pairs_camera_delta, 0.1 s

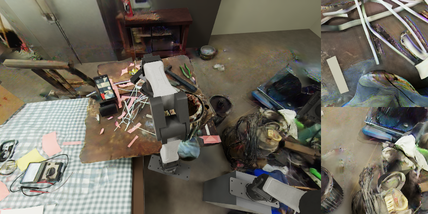R 603 36 581, 46 -16 87, 80 49 -33, 46. L -1 -33 727, -2 40 92, 60 -73 33, 39. Camera 728, -1 -54 -84

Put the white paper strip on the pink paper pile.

R: position x=+0 y=+0 z=+0 rotation rx=+0.0 ry=-0.1 rz=-0.1 grip=+1 | L: position x=-11 y=+23 z=+10 rotation rx=-5.1 ry=-2.6 rz=-6.8 grip=+1
